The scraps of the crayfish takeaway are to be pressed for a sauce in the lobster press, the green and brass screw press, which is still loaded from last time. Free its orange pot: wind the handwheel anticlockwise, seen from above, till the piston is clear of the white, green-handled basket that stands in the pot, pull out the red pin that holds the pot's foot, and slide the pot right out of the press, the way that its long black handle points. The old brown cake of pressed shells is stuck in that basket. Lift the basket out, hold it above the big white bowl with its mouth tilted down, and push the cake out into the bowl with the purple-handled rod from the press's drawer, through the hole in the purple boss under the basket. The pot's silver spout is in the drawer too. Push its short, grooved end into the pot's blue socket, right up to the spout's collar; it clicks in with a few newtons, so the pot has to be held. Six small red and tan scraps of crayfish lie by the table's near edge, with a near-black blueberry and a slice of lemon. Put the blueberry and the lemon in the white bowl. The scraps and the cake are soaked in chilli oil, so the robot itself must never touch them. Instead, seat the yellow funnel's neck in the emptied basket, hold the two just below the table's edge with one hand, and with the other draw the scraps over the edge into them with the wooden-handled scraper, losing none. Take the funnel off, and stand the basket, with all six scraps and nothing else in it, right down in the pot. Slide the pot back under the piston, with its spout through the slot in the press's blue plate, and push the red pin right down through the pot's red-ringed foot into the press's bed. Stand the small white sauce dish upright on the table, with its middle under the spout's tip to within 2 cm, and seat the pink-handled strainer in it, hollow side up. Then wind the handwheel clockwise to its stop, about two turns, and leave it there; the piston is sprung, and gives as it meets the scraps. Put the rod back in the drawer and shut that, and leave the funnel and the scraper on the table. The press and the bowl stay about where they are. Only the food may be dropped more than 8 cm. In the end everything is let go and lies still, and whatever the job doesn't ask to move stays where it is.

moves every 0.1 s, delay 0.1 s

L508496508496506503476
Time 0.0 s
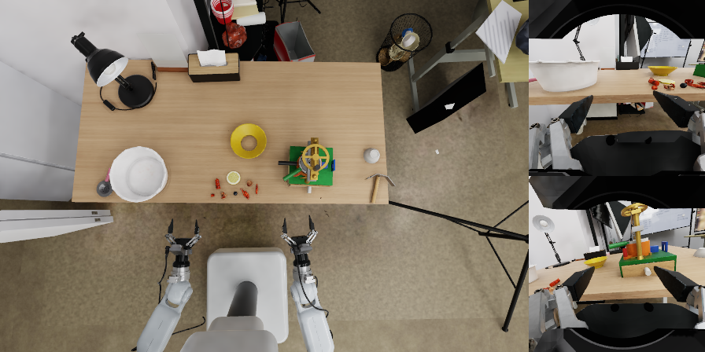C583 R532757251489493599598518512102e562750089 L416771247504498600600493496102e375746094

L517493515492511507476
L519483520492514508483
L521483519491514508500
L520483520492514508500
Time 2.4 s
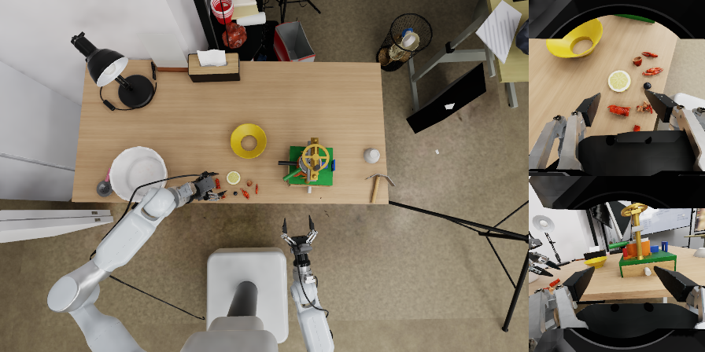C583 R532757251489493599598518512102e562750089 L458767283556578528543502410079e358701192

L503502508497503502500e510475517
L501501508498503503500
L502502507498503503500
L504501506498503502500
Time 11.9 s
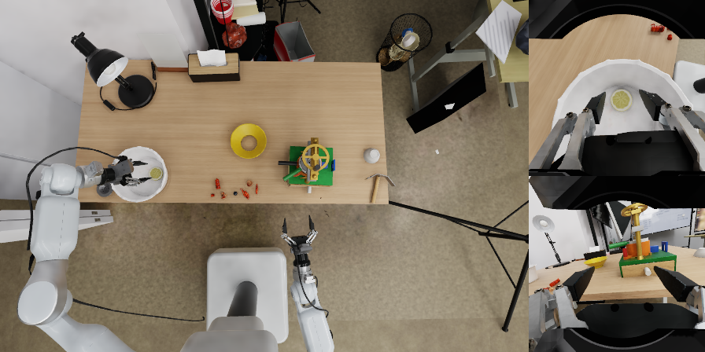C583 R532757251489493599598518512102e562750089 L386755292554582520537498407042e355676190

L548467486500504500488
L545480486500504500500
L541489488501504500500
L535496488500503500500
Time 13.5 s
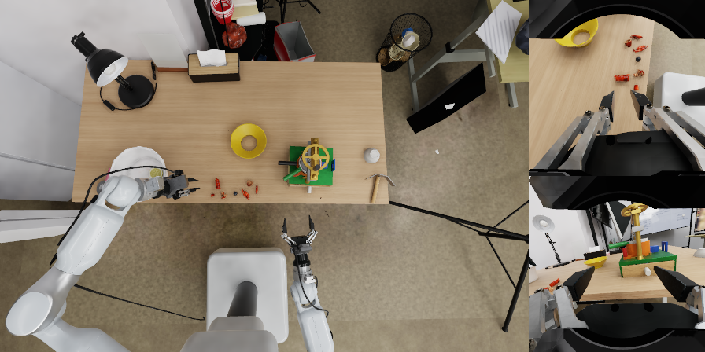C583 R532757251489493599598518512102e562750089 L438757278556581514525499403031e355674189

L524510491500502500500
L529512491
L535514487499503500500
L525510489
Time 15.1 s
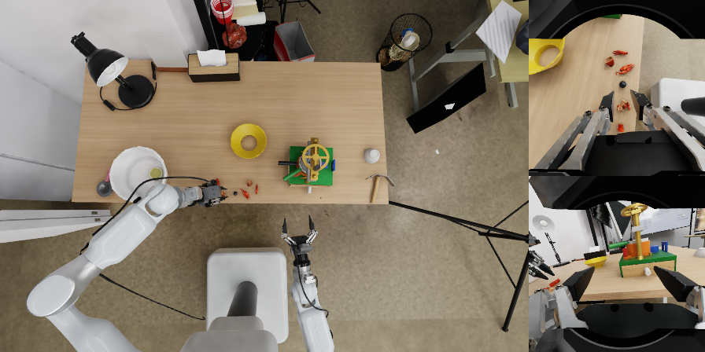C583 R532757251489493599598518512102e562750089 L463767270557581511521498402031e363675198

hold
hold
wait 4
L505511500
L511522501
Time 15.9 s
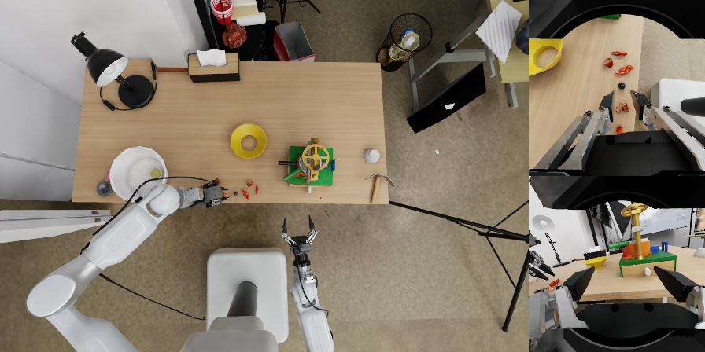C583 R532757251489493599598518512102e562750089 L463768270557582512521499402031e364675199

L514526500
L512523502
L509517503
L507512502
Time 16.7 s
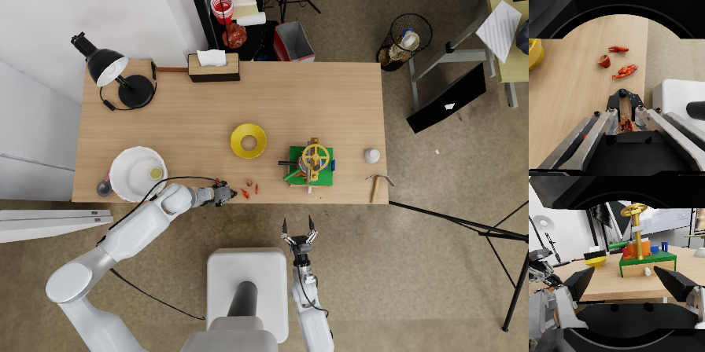C583 R532757251489493599598518512102e562750089 L469778271557582511520499402014e369680204

L499500501500500500494
L499500501500500500494
L500491501
L500482501
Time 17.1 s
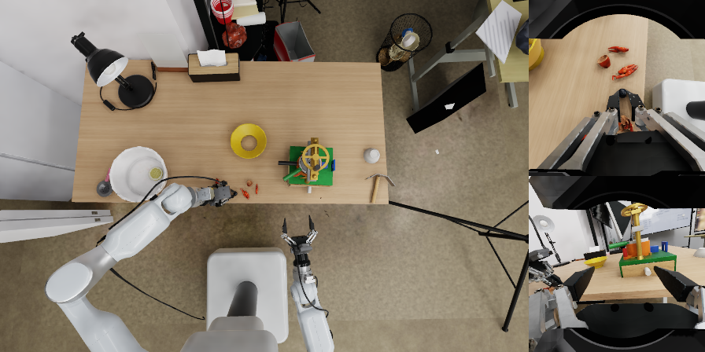C583 R532757251489493599598518512102e562750089 L469777271557582511520499402014e369677203

L501476501
L501476499
L501486498
L501494499
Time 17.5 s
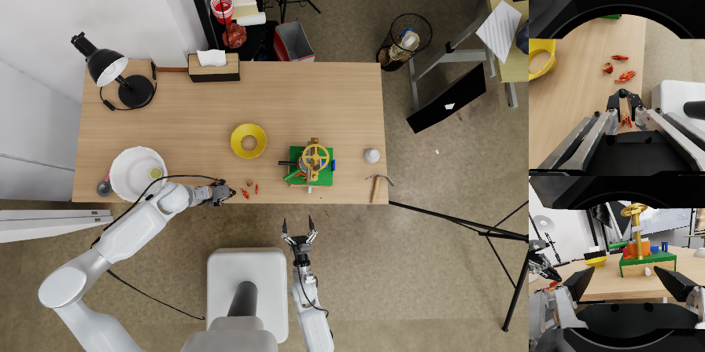C583 R532757251489493599598518512102e562750089 L469770272557582511520499402014e368675203

L501500498
L501500498
L501500498
L501500498
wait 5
R505482512494500498460 L487482493500499500490
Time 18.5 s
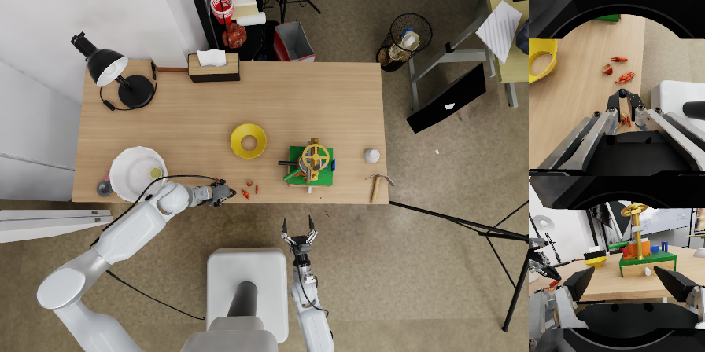C583 R532757251489493599598518512102e564751091 L469770271557582511520499402014e366673200

R510463524488500495460 L474463486500498500490
R513440531490500494460 L468452485501497499490
R512439531490500494472 L469452483501497499490
R512440531490500494484 L467458485500497500490
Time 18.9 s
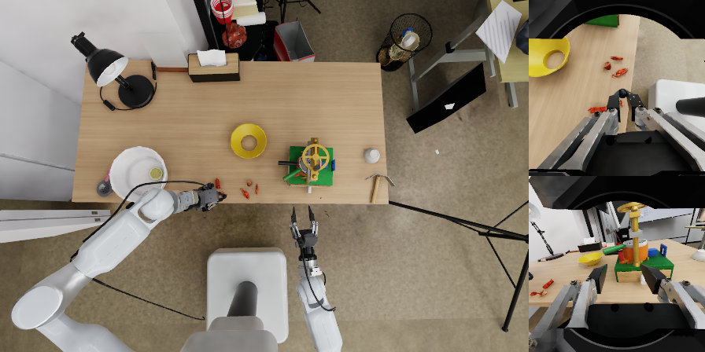C583 R536746261490516598599514508052e571753105 L457754265556582513524498403014e358667191

R512438531490500493493 L465461489500497500490e480480466
R512445527492500494500e535492581 L466473496e486483473
R511450524495500495500e560457569 L468481501501498500490
R510462522493500494500 L468487503501497500490
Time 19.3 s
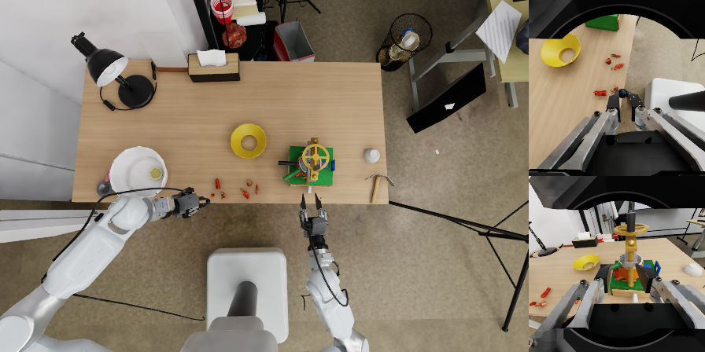C583 R540727271491531595599509507045e583750131 L445742261556582514526498404014e351662180

R507477514496500496500 L479491504
R507476514496500496500e531453532 L477495507501498500490
R506477517492500497500e536435538 L470496508500498500490e497493490
R515463522493502494500 L462495513500496500490e496493488
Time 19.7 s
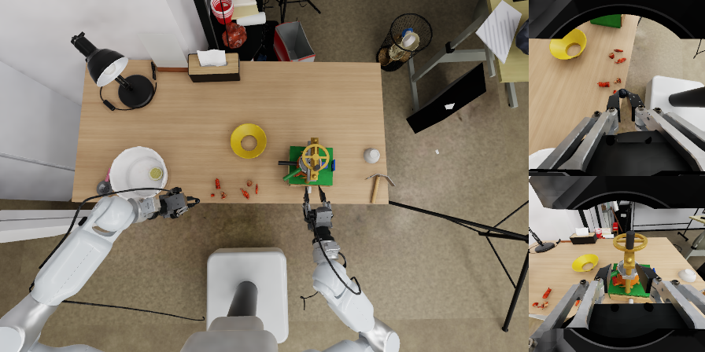C583 R542718277492541591600505507045e599731147 L435740263556581515529498404014e348662175

R509477515495501496500 L475497509501497501490
R505488507e511468505 L475499510501497500490
Re511474495 L469499510500498500490
L460499514500496500490
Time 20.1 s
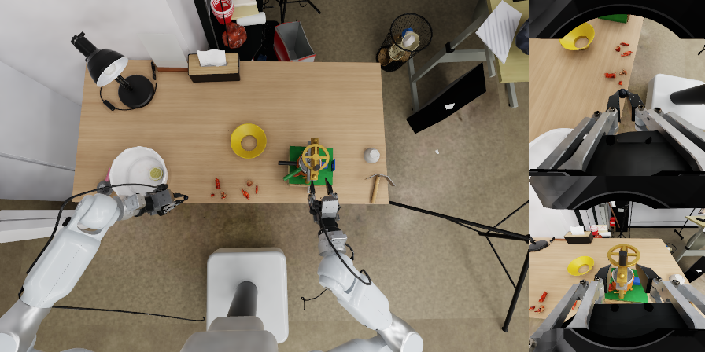C583 R545712280494545589600502506045e606715155 L424739266555582517532498405014e347661172

L473499511501497500490
Re506483496 L474500511501497500490
Re508476494 L469501512
L461502515500496500490
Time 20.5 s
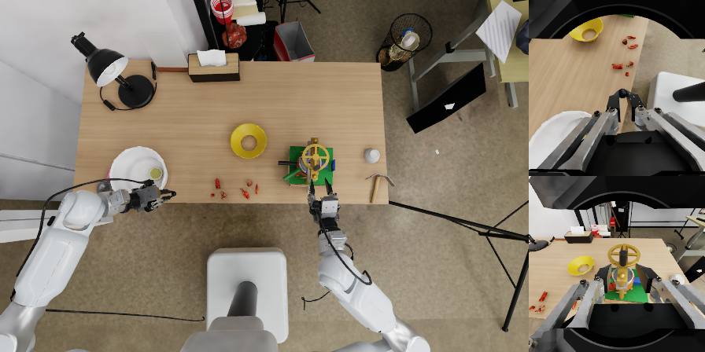C583 R545712280494545589600501506045e608711154 L413739270555581519534499406014e346662171

L463509517500495500490
L466513519501496500490
Re506480495 L470514516
Re506478495 L474518518500497501490
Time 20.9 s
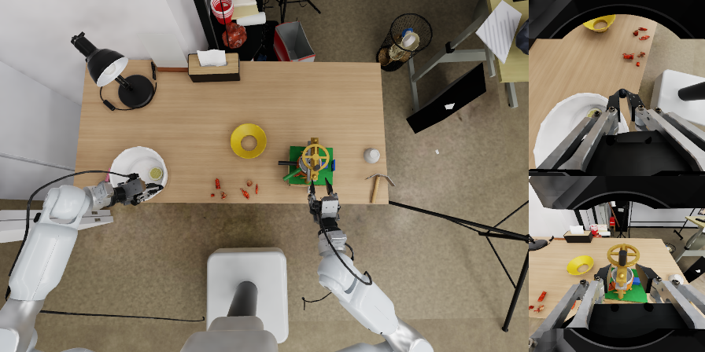C583 R544712280494545589600502506045e609707153 L401742276554581521538499408014e347663173

R502499500 L477523521500497501490
L479524520499497500490
L481526520499497500490
Re503487496 L484528522
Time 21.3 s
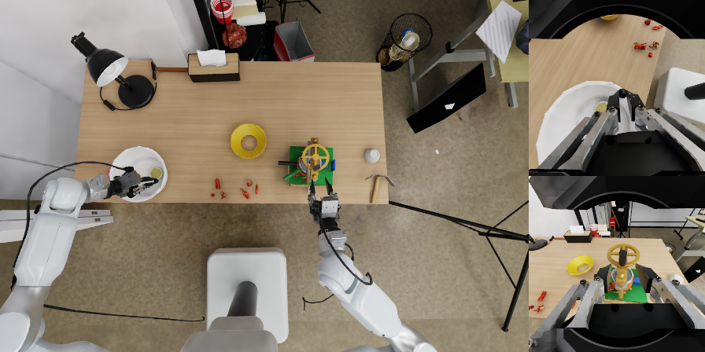C583 R545712280494545589600501506045e610703152 L393751284554581523541498409014e350666180

Re503486496 L486529521500498501490
L489520515
L490516512501498500490
L492514513e505514509
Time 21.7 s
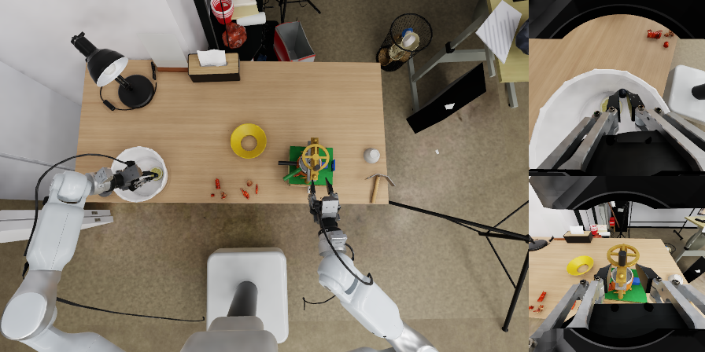C583 R545712280494545589600501506045e610701152 L390760290553581524543499409014e354671187

L492515512500498500490
L494511510
Re502491497 L495508508
Re502490497 L495507506
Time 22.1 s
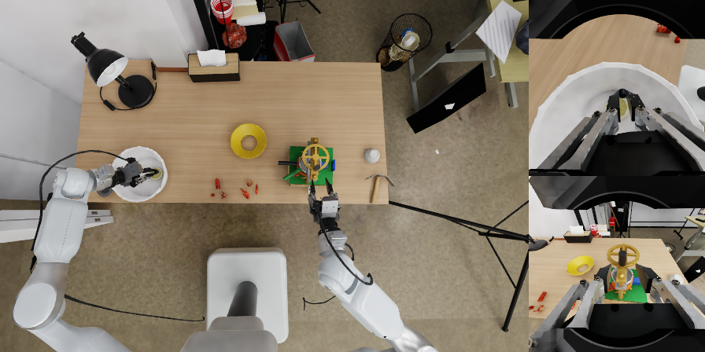C583 R545712280494545589600502506045e610700152 L388765294553581524544498410014e356674190

L495507505
L496506505
L496506505
L496506506500499500490
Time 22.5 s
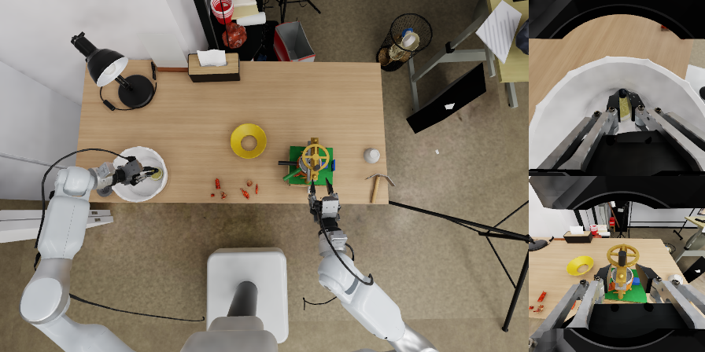C583 R545712280494545589600501506045e611698151 L387767295553581524544498410014e357676192

L497504504
L498501502
L498499501
L498499501
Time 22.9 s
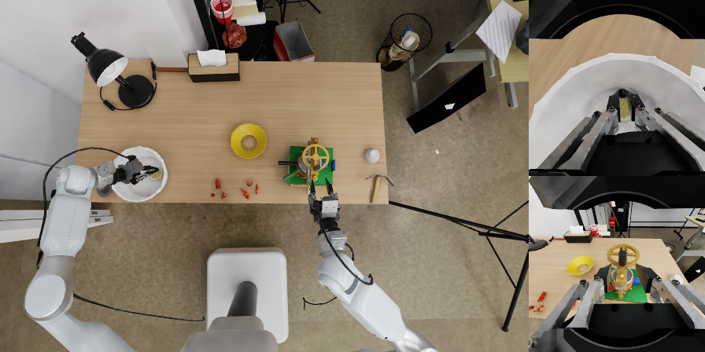C583 R545712280494545589600501506045e611698151 L386768296552582524545498411014e358677193

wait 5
L500501500500500500517
L500501500500500500517
L500500500500500500514
hold
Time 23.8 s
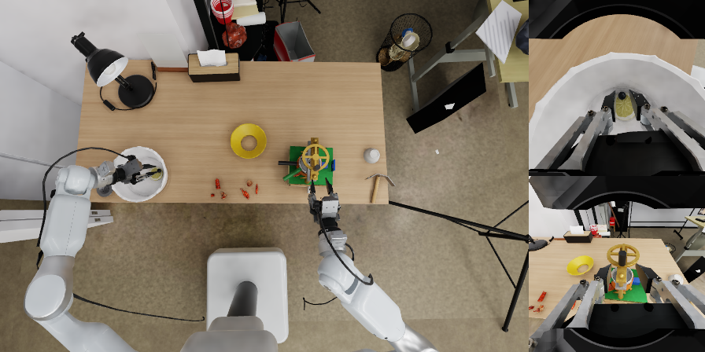C583 R545712280494545589600501506045e611698152 L386768296552582525545498411029e358677193

hold
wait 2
R499505510 L500489500
R499508518 L500481500
R499509516 L500482500
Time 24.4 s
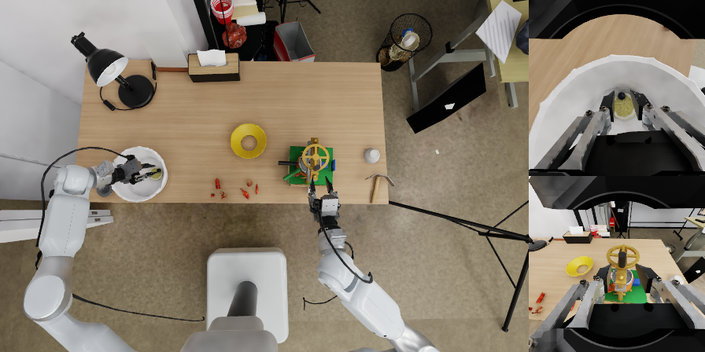C583 R544713284494545589600501506045e610700154 L386764297553581525545499411029e358676193

R500506512 L501487499
R499505510 L501489498
R499504509e499498506 L500489499
R499503508e500495505 L500491499
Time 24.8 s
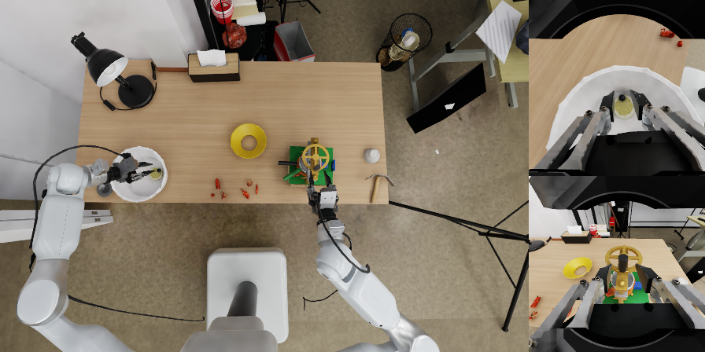C583 R544716288494545589600502506045e609702157 L386759297553581525545499411029e357673192

R500502507 L500493499
R500502505 L500496498
R499503505 L500499498
R499503506 L500501498
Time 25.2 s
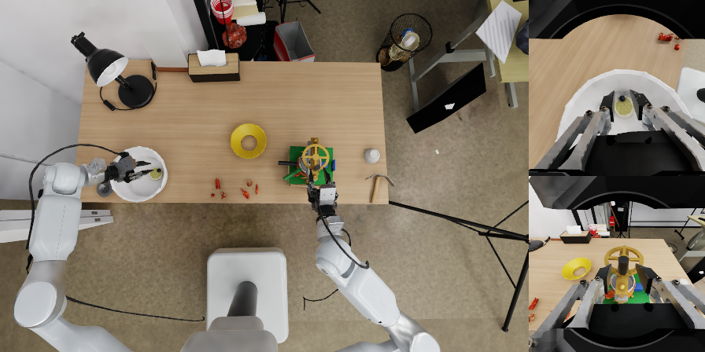C583 R545716290494545589600501506045e609701159 L386756297553581525545499411029e357672192

R499503507 L500502498
R499502504500500500460 L500502498
R500501501500500500460e501495500 L500502498
R499500500501500500466e501495499 L500501499
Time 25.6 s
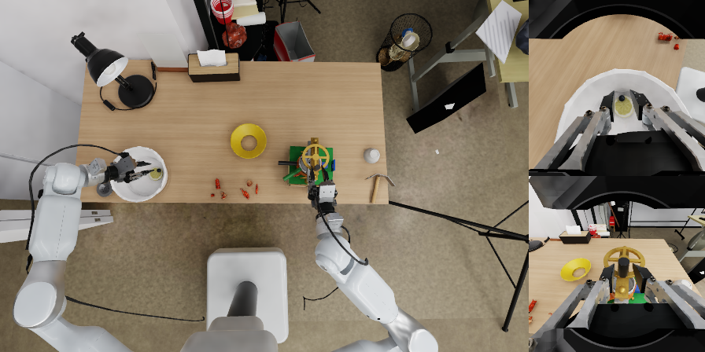C583 R544717292494545589600502506018e608702160 L386757296553581525545498411029e357672191

R500500500500500500482
R500500500500500500482
R500500500500500500482
hold
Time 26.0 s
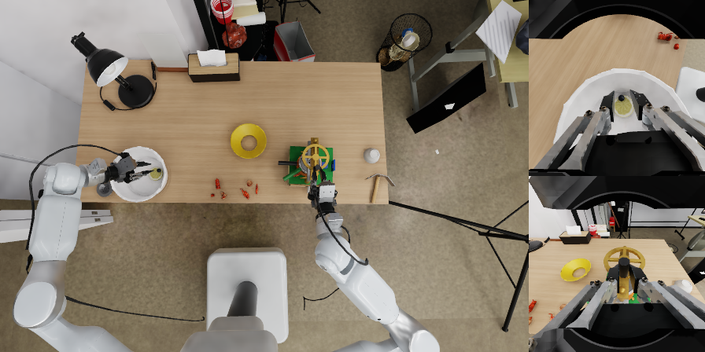C583 R544717292494545589600502506018e608701160 L386757296552581525545498411029e357672191

hold
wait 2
R508500501 L501487500501499499477
R517500501 L501474500502498498477
R524500506 L510473501503499497484
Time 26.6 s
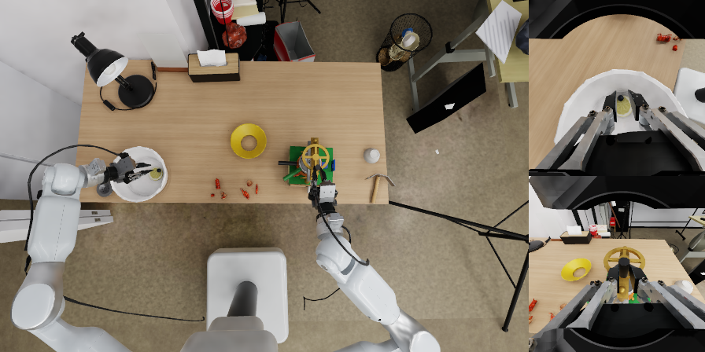C583 R546717292493545589600502507018e609700159 L386753296553581526546498411008e356671190

R524500510 L519481500502499497500
R520500515 L529491497
R517500518 L533495496501500498500
R512500520 L537496495502500498500
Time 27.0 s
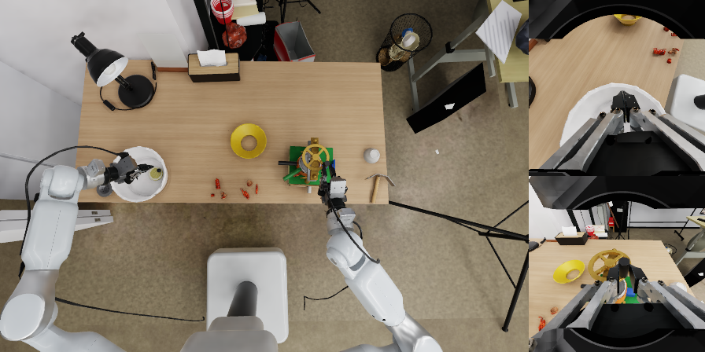C583 R554717297494545589600502506018e609699158 L395748295555579529548499412003e354668186

R508500522 L536497495
R502500523e495500518 L537496495501500498500
R499500522e494498520 L536496495501500497500e496507497
R494500521 L535497495e496508497
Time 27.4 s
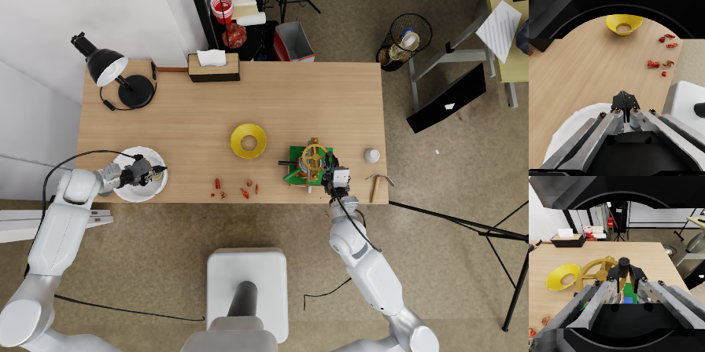C583 R555717305494545589600502506018e607701164 L408747294556577531549499413003e352668184

R490500519 L536498495501500497500
R486500516 L537498495
R483500513 L536498494501500498500
R480500509e493496517 L536498495
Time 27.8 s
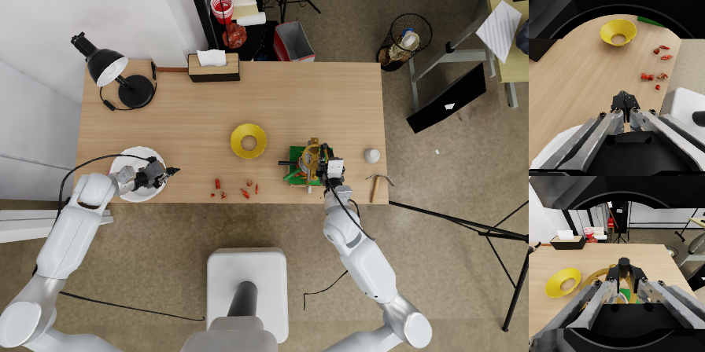C583 R549717312494545589600502506018e604702172 L421746293557575533550500413003e352670184

R479500505e494494515 L536498494501500498500
R479500500 L536498495
R477500497 L536499494501500498500
R477500491 L536498494
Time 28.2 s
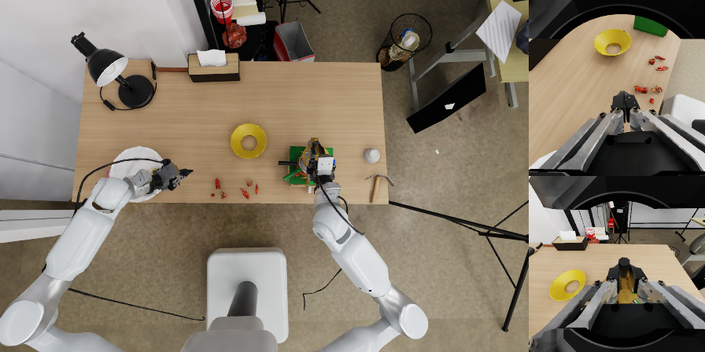C583 R542717312495545589600502504018e602701177 L435745291558573534551500414003e353670186

R477500487 L535499494501500498500
R482500483e503492498 L536498495501500497500
R487500481e505490495 L536499494e508495509
R492500478 L535499494501500498500e510493510
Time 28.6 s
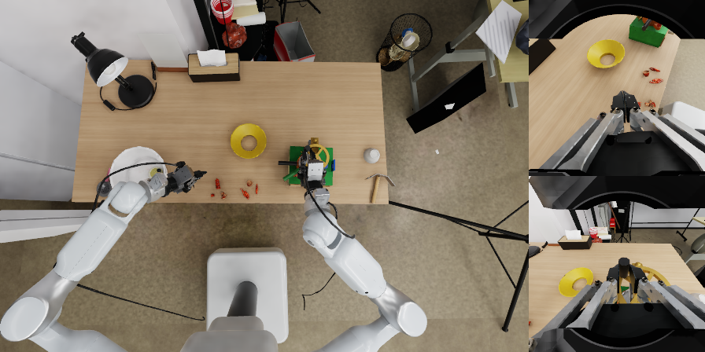C583 R535717306494545589600502505018e602701177 L448745289560571535552499414003e355670188

R496500477 L535498495
R501500478 L534498494501499499500
R505500478 L535498494
R510500480 L535498493500500498500
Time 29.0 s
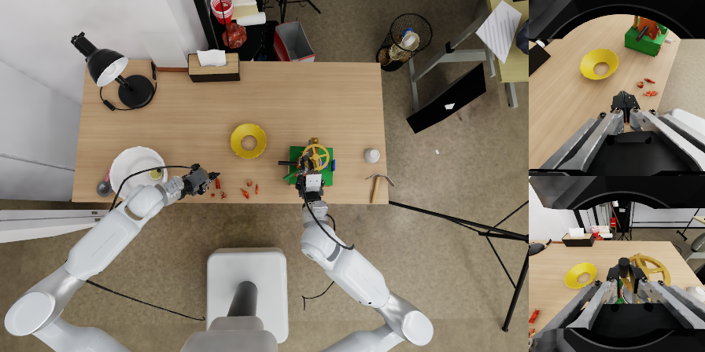C583 R535717298494545589600502506018e605698171 L461744288561570538553500415003e359669192

R513500482 L535498494501500497500
R517500486 L535499495e514494512
R519500489 L536499494501500498500e516492514
R521500494 L534498495
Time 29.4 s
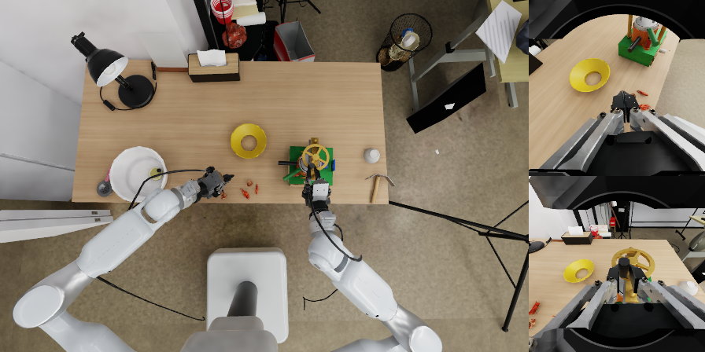C583 R542717292494545589600502506018e608696162 L475743286562568539554499416003e363668197

R522500498 L533498495501500498500
R522500503 L535498495
R523500507 L535499495501499498500
R522500512 L535498495
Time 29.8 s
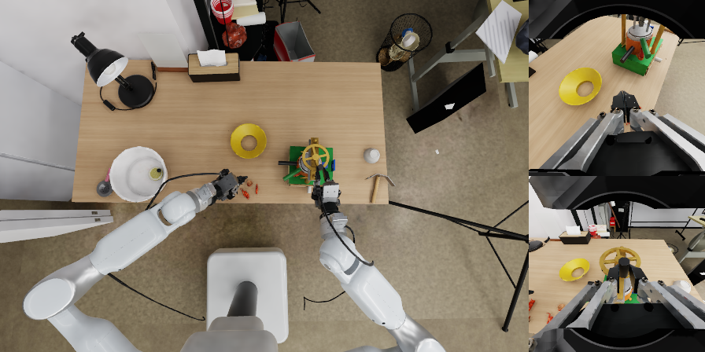C583 R549717293493545589600502507018e610694157 L487743285563566541555500416003e370667202

R520500516 L535498494501500498500e519496513
R514500518 L535497495501500497500e521495513
R511500520 L534498495
R506500522 L533499495501499499500
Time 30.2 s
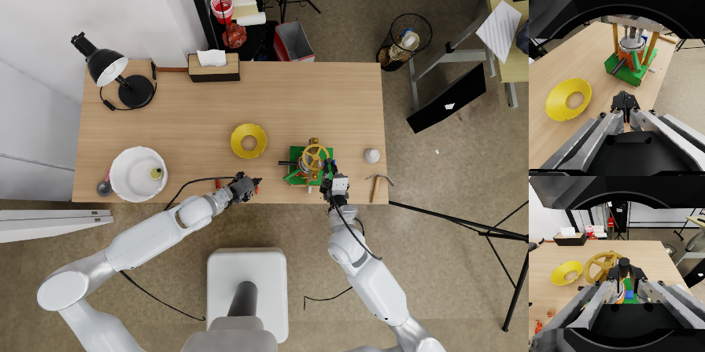C583 R555717299494545589600502506018e609695159 L501742282564564542555499417003e377667207

R502500523 L534497496501499498500
R497500522 L534498496501499498500
R493500521 L534497497501499498500
R489500518e493498521 L534497497501499497500
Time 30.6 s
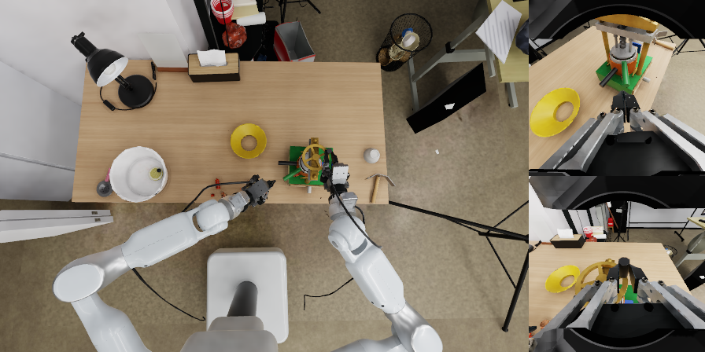C583 R554717308494545589600502506018e607696166 L514741281565562544556500417003e385668212

R487500515e493496519 L532497498
R491500509 L520499499
R489500506 L516502500501499498500
R487500505 L515506502501498498500
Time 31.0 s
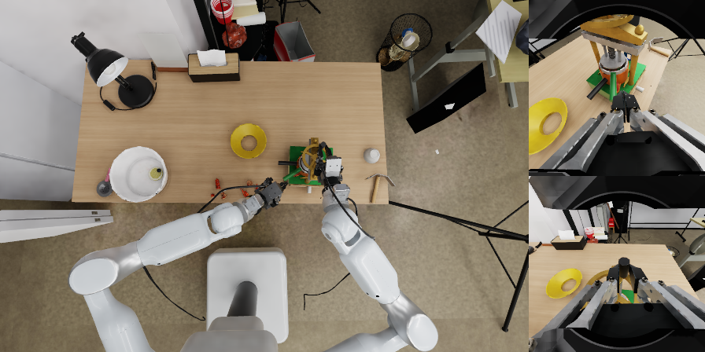C583 R549717312494545589600502506018e605696172 L523741280566560545557499418003e392670215

R487500504 L514508498
R490500501 L507507501500499498500
R492500500 L502508503e499514502
R492500500e499493503 L500511502e498515501
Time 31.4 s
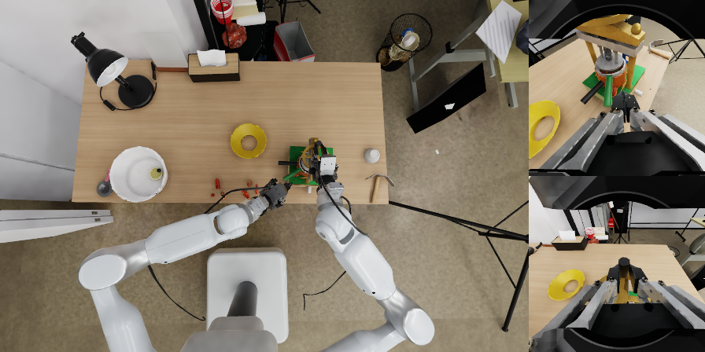C583 R545717313495545589600502505018e603696175 L527744279567559546557499418003e394673217

R492500499e500492503 L500509501501499499500
R493500499 L500507502
R493500498 L501507500500499499500
R491500498 L501508500
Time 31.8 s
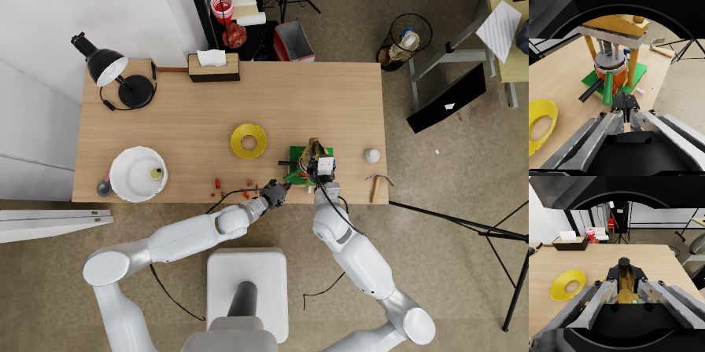C583 R544717313495545589600502505018e603695176 L527747280567558547558499419003e394676217

R492500498 L501506500
R494500499 L500504501
R497500499 Le498506500
R497500499
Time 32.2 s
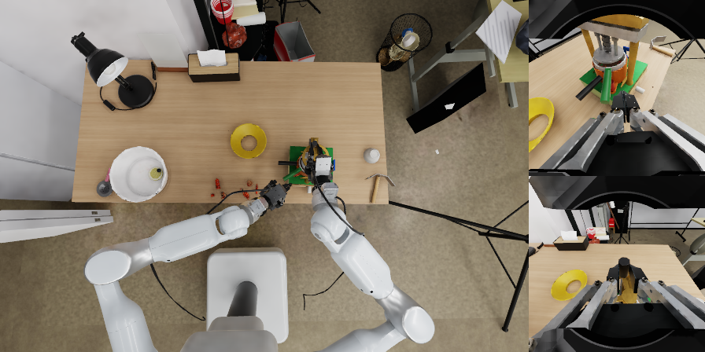C583 R542717312495545589600502505018e603695176 L527749279567558547558499418003e394678217

R497500499 L500499502
R497500499 L500499502
R498500499 L500499502
hold
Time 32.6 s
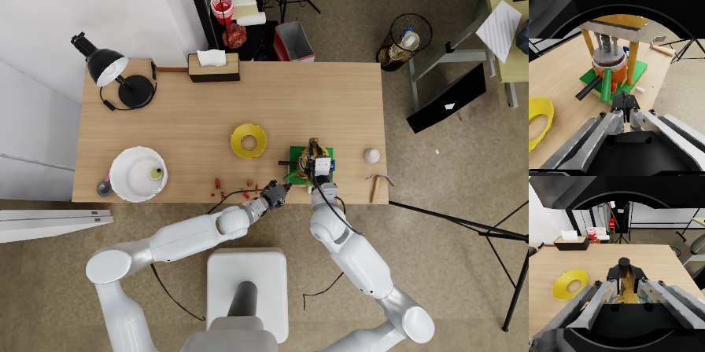C583 R542717312494545589600502506018e603695176 L527749279567558547558499419003e394679217

hold
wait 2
R500500500500500500516
R500500500500500500516
R500500500500500500514
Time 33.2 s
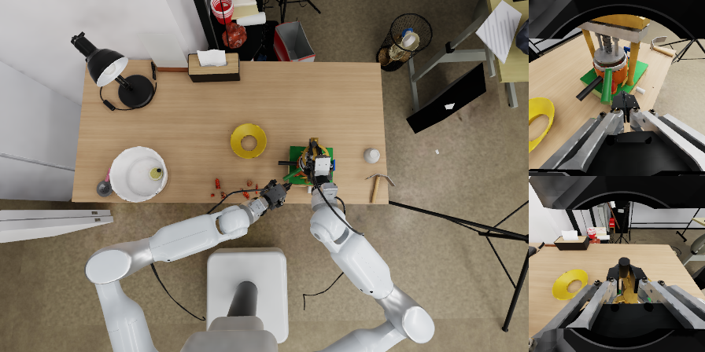C583 R541717312494545589600502506029e603695177 L527749279567558547558499419003e394679217

R501500500500500500505
hold
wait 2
R501496493 L494501509
R502493486 L489502518
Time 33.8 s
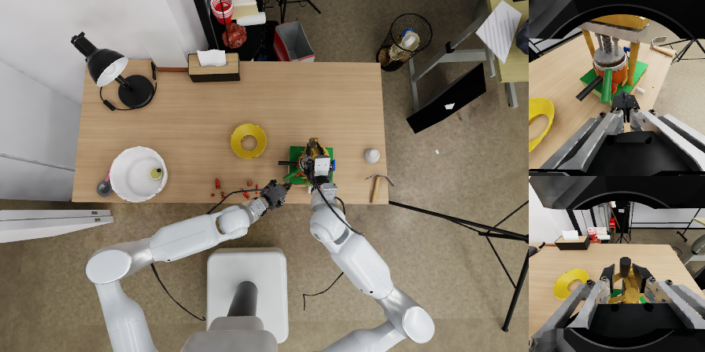C583 R541717311494545589600502506033e603695176 L527749280567557547558498419003e394679217

R499490483 L484502525
R496490483 L485502525
R489491484499501500500 L487502525e496507499
R485493485 L487501526e497509500
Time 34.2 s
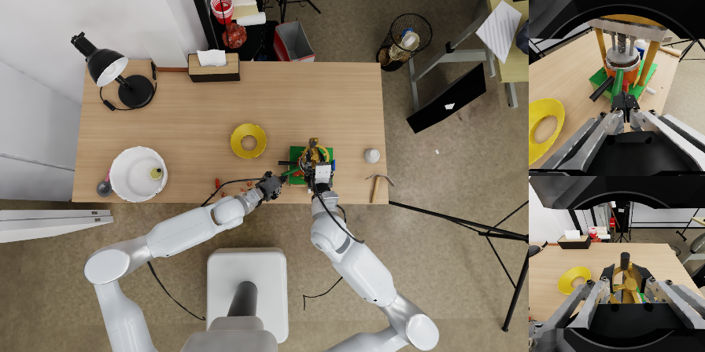C583 R541715304495546588600502504033e604694174 L522749289567558547558499418003e393679217

R475493487499501500500 L490500526
R472495488498501500500 L493499527
R469495489498501500500 L497500527
R473496490498501500500e490493520 L498501527
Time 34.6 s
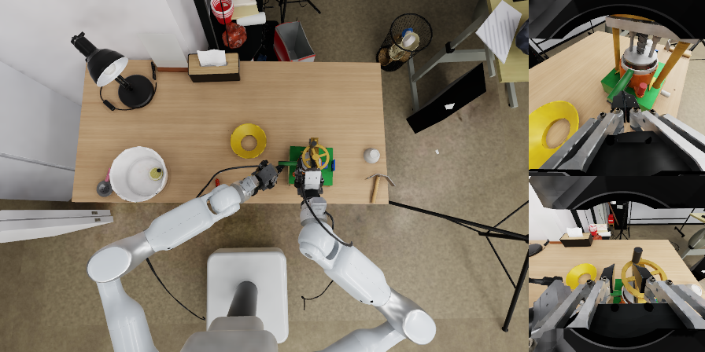C583 R530713299498550587600502502033e601693179 L520749300567557547558498419003e396681218

R474499490498501500500e491493517 L500502527
R480502489 L501502526
R483507489498501500500 L502502521e512508503
R487510489 L501502517e510509503
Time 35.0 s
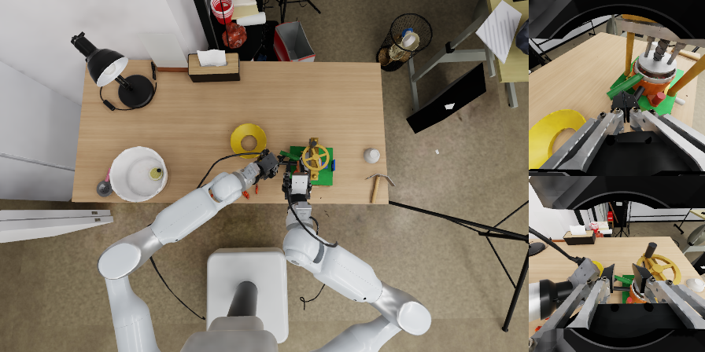C583 R523714295499551586600502500033e599692184 L521749308567558547558499419003e401682219

R491514490499501500500 L502501511502501499531
R495519489498501500500 L502500508503503500531
R500524489 L498502499507508501522
R503526490 L495502493510513502506
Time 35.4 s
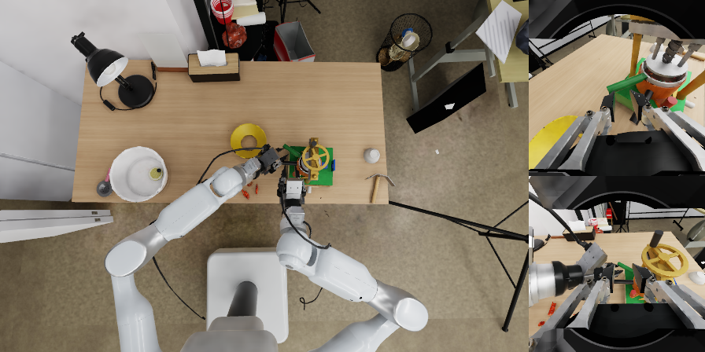C583 R521719291500552585600502498033e598694184 L522749311570554546554503416033e402684220

R507529490498501499500 L492505489511515502500
R508530489 L493503490511514502500
R509529490 L493504489511514503500
R509530489 L494503488512515503500e491504497
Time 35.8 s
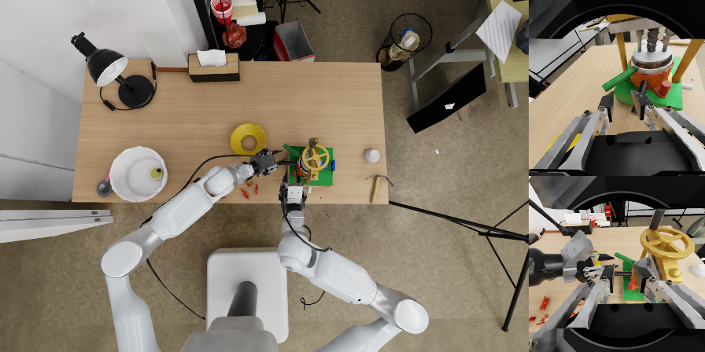C583 R525730288501553585600501497033e601696180 L520750307577550539535519408033e399684219

R508531489 L493503489512515502500e491507497
R508531489498501500500 L492504491510514501500
R505520493 L494503495506508501500
R504516494 L494503496506506502500
